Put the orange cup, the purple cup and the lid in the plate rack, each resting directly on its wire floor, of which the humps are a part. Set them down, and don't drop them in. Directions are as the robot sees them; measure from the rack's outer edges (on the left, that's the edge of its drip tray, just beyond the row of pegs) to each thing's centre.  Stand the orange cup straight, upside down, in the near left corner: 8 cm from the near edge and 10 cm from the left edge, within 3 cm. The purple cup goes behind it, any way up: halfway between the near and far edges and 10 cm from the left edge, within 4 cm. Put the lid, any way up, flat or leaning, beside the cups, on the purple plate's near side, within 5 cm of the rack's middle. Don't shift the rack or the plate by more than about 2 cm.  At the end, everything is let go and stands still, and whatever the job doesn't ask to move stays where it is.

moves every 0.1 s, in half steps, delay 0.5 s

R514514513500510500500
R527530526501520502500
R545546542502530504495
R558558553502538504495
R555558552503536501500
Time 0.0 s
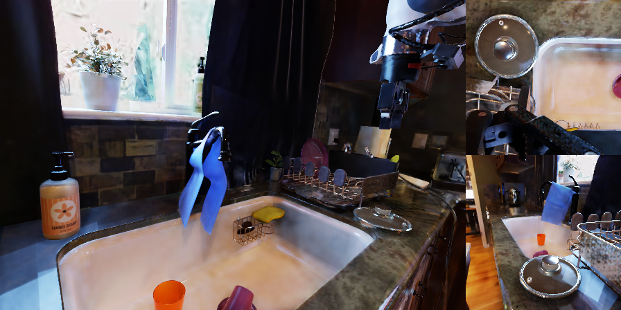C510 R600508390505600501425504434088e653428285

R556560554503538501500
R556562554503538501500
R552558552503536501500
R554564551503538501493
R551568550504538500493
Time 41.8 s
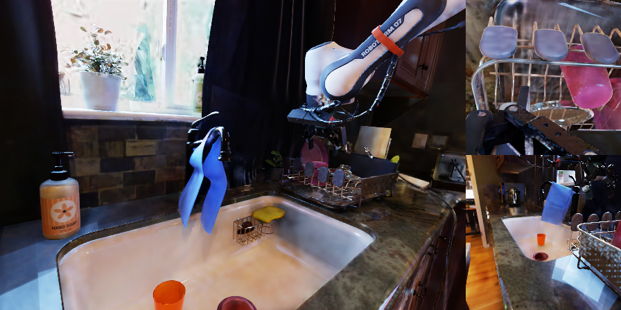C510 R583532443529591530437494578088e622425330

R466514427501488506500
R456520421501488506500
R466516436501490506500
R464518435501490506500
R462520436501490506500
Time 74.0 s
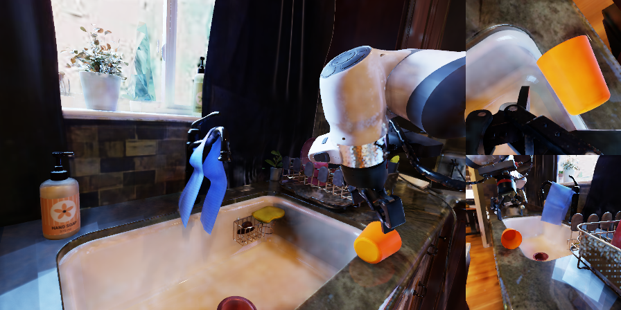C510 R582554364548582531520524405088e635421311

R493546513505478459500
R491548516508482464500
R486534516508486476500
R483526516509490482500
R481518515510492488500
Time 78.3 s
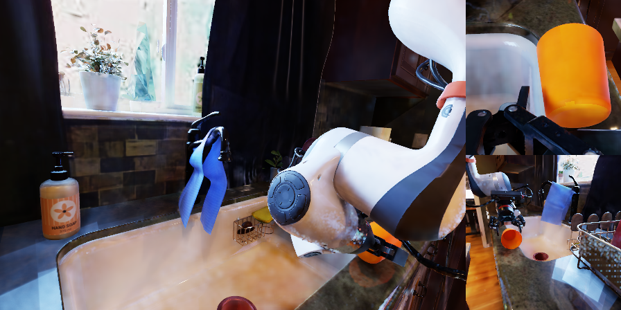C510 R585569365573545551557500418088e593433321

R507518501496500505460
R506516499496500505460
R506518499496502505460
R506518499496502505460
R506518499496502505460
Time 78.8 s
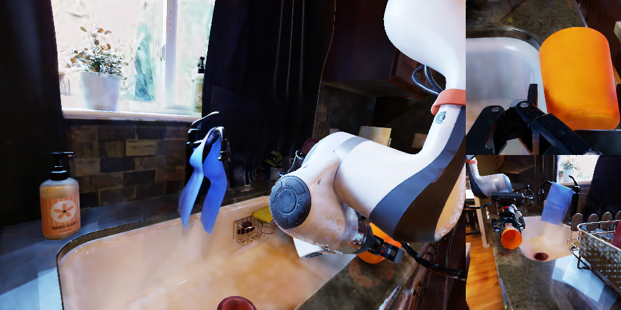C510 R586570366574544551557500418069e592434322

R506518499496502505490
R506518499496502505490
R506518499496500505490
R506518499496500505490
R505488497495500507490
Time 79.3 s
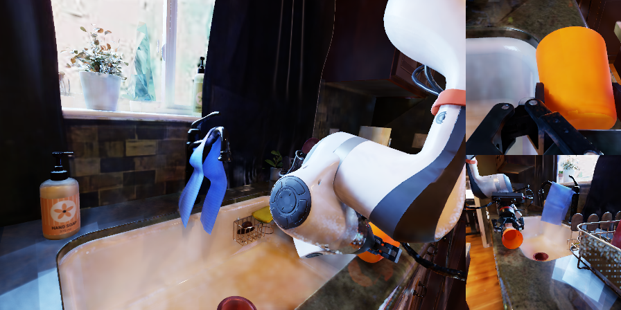C510 R587570366574544551557500418063e593433321

R504460498495500507490
R502432499486500521490
R498406496478500532490
R499396494470500541490
R503394489464502548490
R505400484464500551490
R506408481463498554490
R505414479463498554490
R503418480463498554490
R503422489464496553490
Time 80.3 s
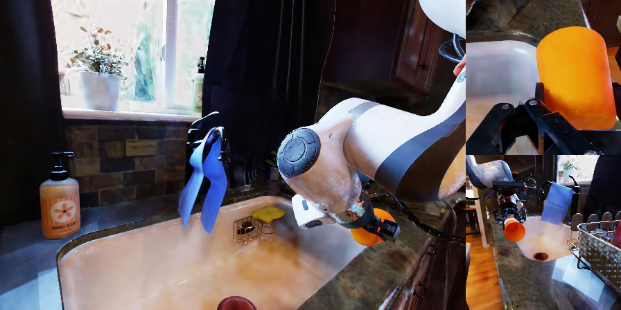C510 R584560368568556547557501418063e608427318

R501426497465496554490
R503432510465496554490
R503434519464496555490
R506440537464496553490
R506442551464494553490
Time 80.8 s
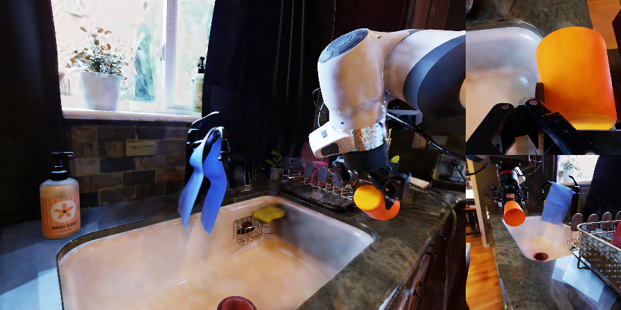C510 R583544369548582532554501416063e643422310

R508450566469494548490
R508454575471496544490
R506460576476496540490
R506468580478496534490
R506472585480494531490e481488537
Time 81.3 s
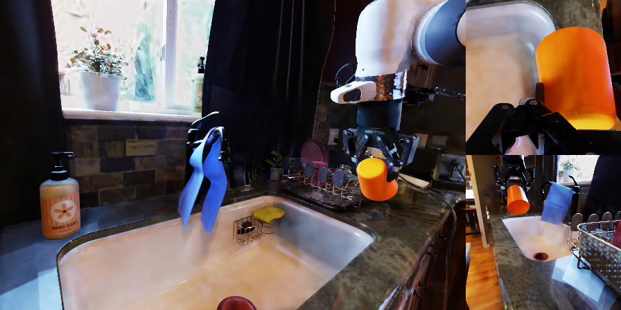C510 R585532375520597514553501415063e666428304

R505476590481494528490e469482548
R497484572485494519490
R497486576487494518490
R496486582487494518490
R499484593486496521490
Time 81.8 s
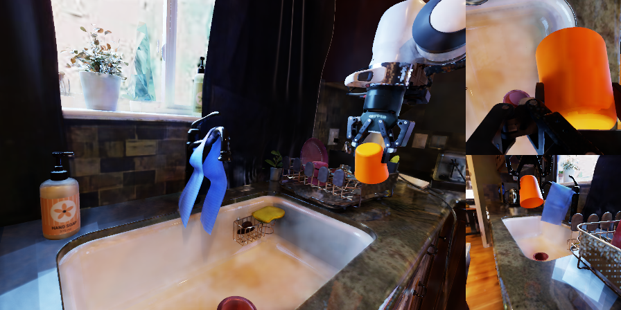C510 R589526389495600499552501415063e674432306

R499484580489496517490
R503484582489496517490
R504482584487494518490
R507480591485494519490
R506480576487494514490
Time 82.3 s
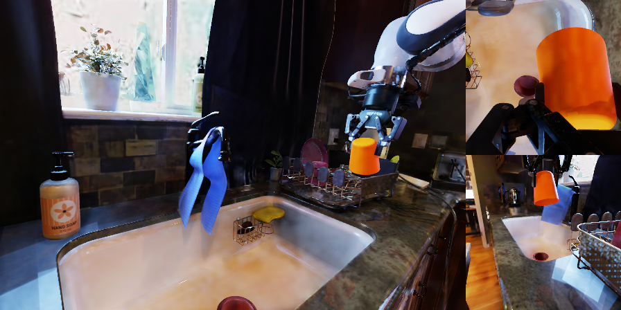C510 R592524401483598491553501415063e671430312

R507476578487492514490
R504472581488492515490
R507470591487492518490
R504470577491492514490
R503478575492492515490
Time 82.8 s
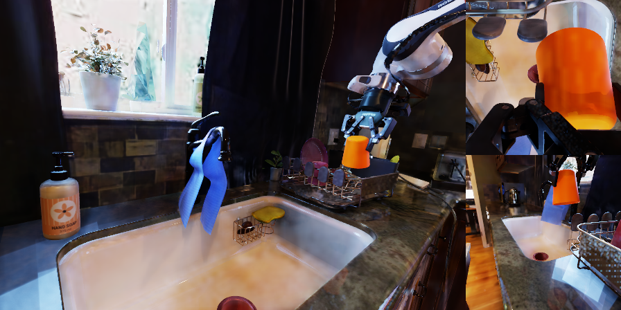C510 R596523417469594483551501414063e665429324

R501488570490494519490
R499496566489494522490
R499502557489492522490
R493512542491492521490
R489516531492494515490
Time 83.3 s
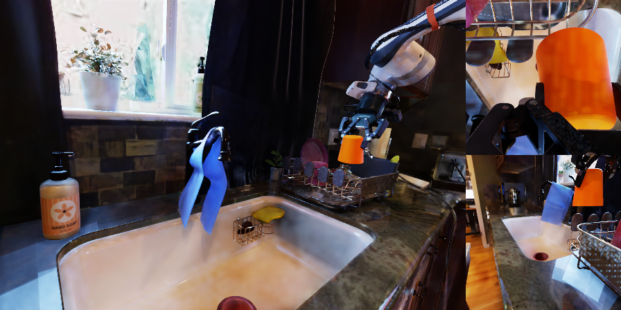C510 R600523432462589476551499414063e657429337

R486514521495494512490
R486510516496496509490
R485504515498496505490
R486502516
R487502518
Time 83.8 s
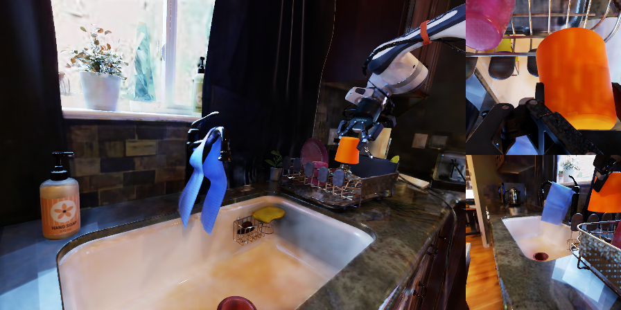C510 R603525441456586473552499414063e662436348

R488504520
R488504520500498504490
R488498520
R488494520
R488490520
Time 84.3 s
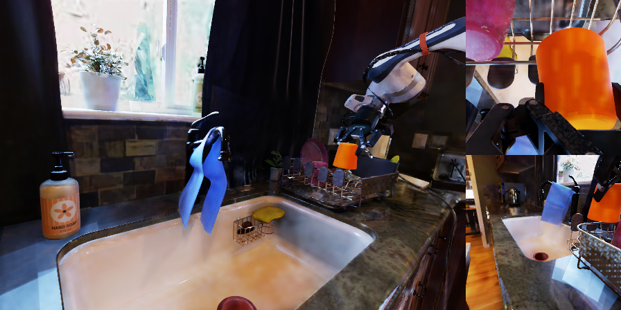C510 R603530442453583469553499415063e666440352

R488488520
R487488518
R488490515
R492492511
R494492510
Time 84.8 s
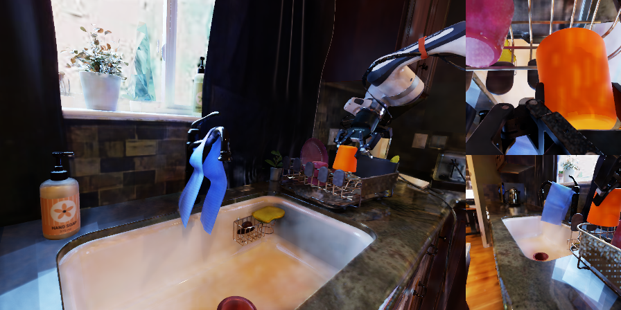C510 R603533442453582468553498415063e667442354

R494492510
R494492510
R493492508
R493494508
R493494508
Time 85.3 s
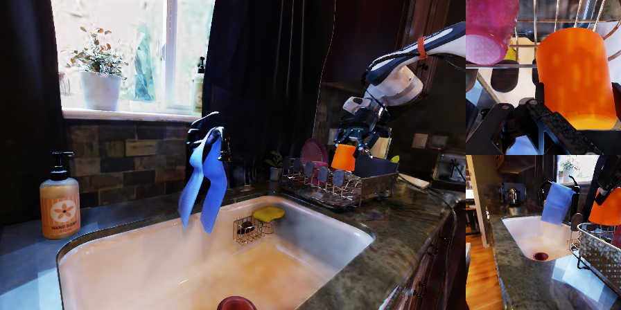C510 R602532444452582469553499415063e667443354

R493494508
R493492508
R493492508
R495494507
R496494505
R497494504
R497496504
R497496504
R496496502
R498496501
R498496501
R498496501
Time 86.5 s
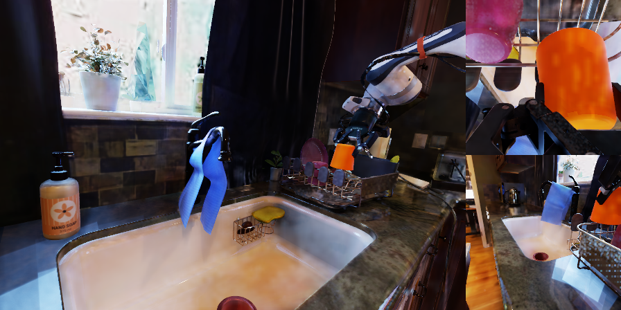C510 R602532444452582469553499415063e667443355

R502500504503498496490
R507504505505498493490
R509508509506500490490
R512510510507500487490
R509508509506500490490
R506510506505500493490
R504512503503500494490
R504516503504500495490
R503518501
R500522500
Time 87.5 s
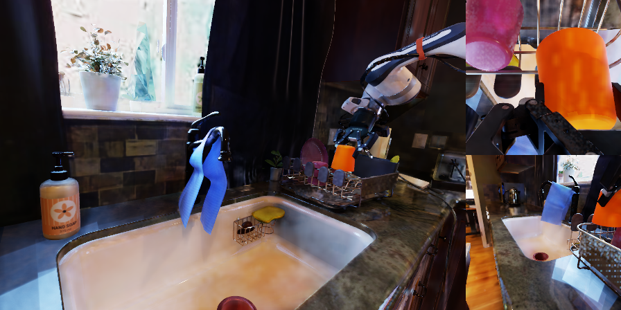C510 R603533445455584470554499416063e667443355

R499524498
R499526498
R499526498
R497526499
R497526499
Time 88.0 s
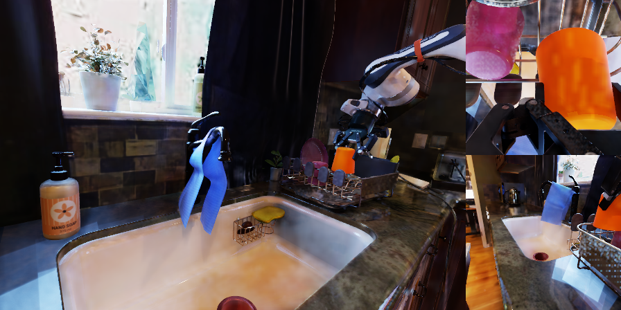C510 R604535446457586471554498416063e666443356

R496522497
R496520497
R497522499
R499522498
R497524499
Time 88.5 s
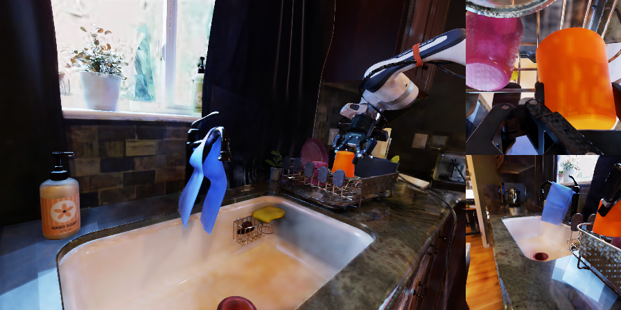C510 R604539446458586471554498416063e667444357

R497524499
R497524499
R496524497
R495524496
R493524495
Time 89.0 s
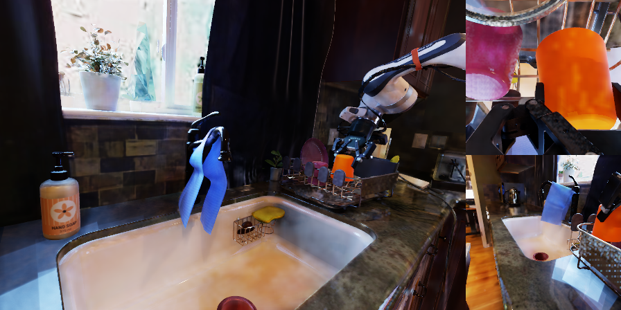C510 R604542446458586471554498416063e667445358

R493524495
R493524495
R494524497
R495522496
R495522496
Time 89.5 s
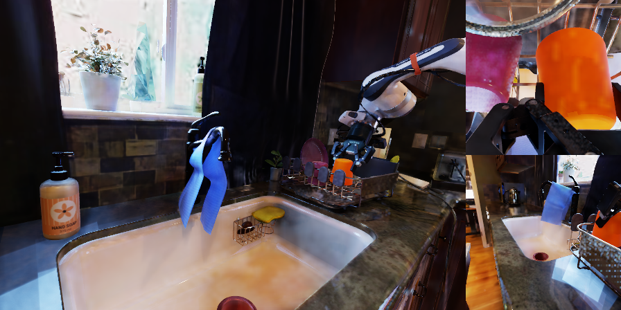C510 R604546446458586471554498416063e668447359

R495522496
R496522497
R499520498
R499520498
R499520498
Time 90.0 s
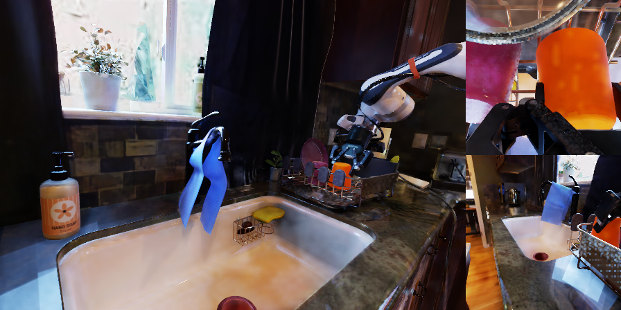C510 R603550445458586471554498416063e669448360

R499520498
R500500500500500500490
hold
hold
hold
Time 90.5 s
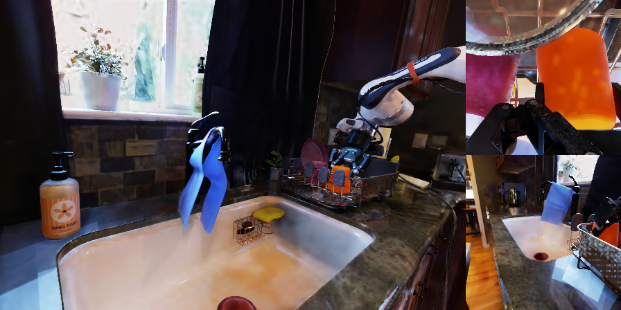C510 R602552445458586471554498416063e669449361

R500500500500500500514
R500500500500500500513
R500500500500500500513
R500500500500500500506
hold
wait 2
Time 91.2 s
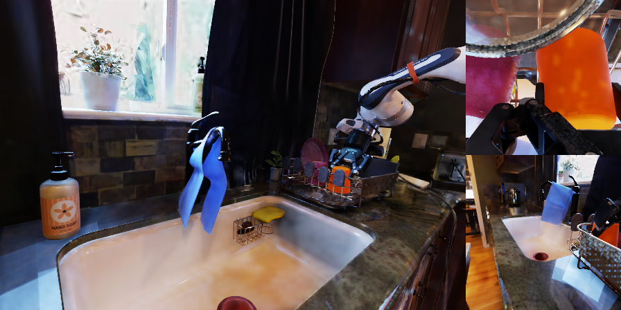C510 R602553445458586471554498416066e669449361

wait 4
R510476506
R518452513
R531416515
R540390511
R546366498500500500507
R550354483497500499507
R544360472497500499510
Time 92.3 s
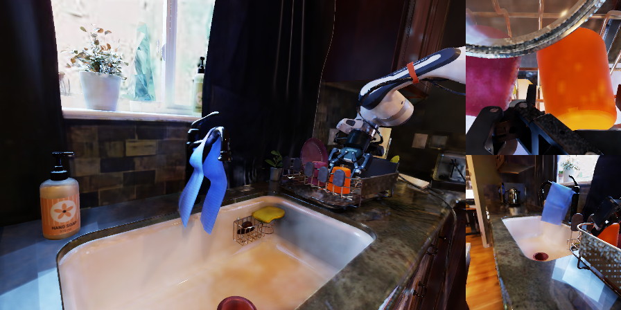C510 R603552446457586471554499416076e669449360

R537372467497500499505
R521414471e493468461
R507450474e493480474
R498478479
R494492480
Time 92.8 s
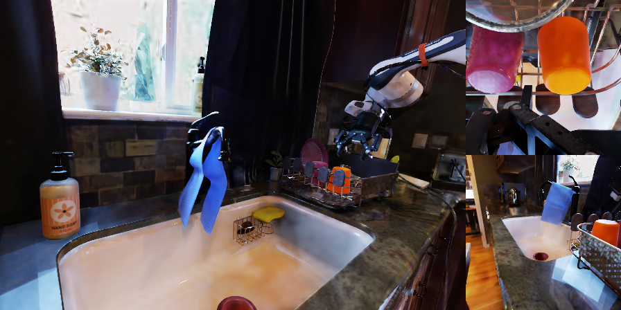C510 R610533449457586472554499416084e670446356

R494494480
R494494480
R494494480
R495494482
R495494482
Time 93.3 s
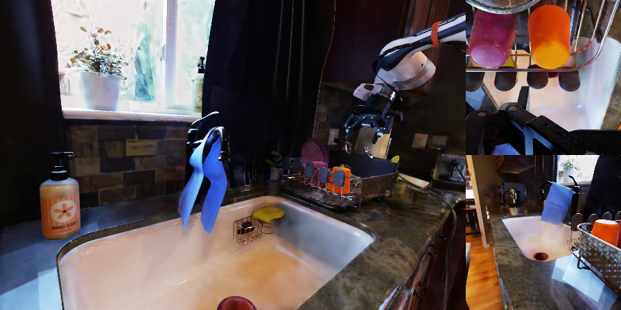C510 R614521448458587473554499416088e669442351

R495494482
R495494482
R495494482
R493492483
R493494488
R497496490
R498498492
R498500492
R499500494
R499500494
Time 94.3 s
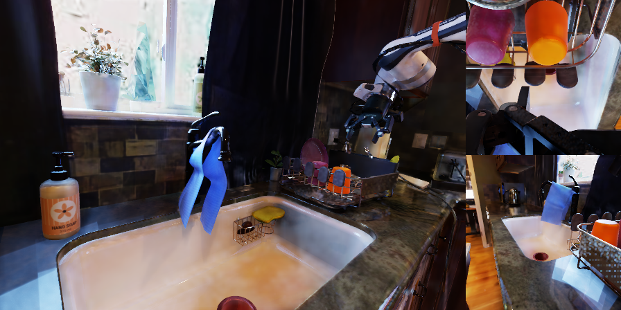C510 R614520446458586471554498416088e669442351

R499500494
R499500494
R499500494
R499500494
R500500496
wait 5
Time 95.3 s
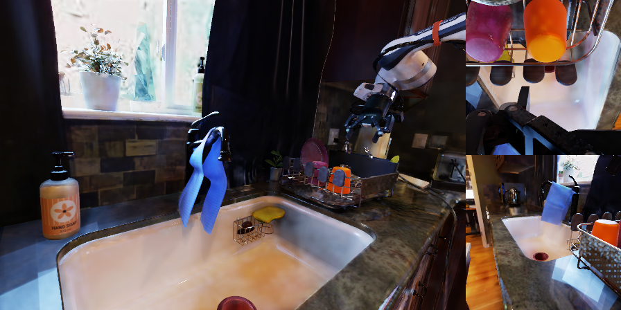C510 R614520445457585471554498416088e670441351

hold
hold
hold
hold
hold
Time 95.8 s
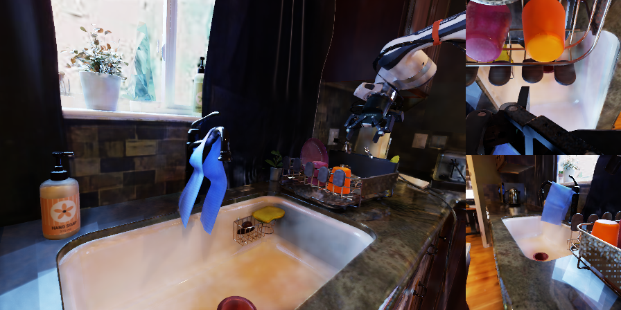C510 R614520445458586471554498416088e669441350

hold
hold
hold
hold
hold
hold
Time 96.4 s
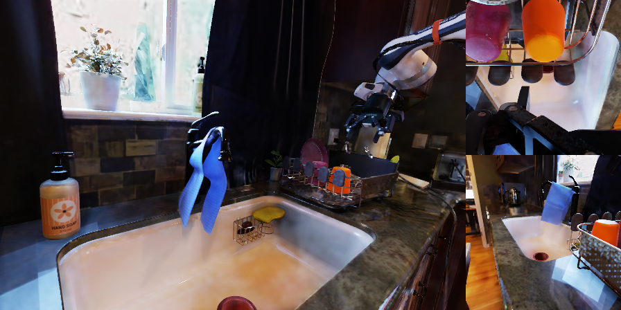C510 R614520445458586471554498416088e669441350

hold
hold
hold
hold
hold
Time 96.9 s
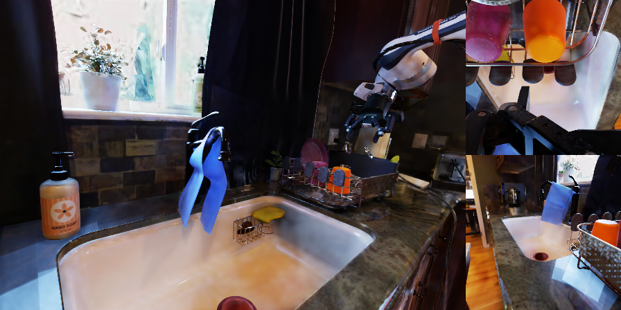C510 R614520445458586471554498416088e669441350

done
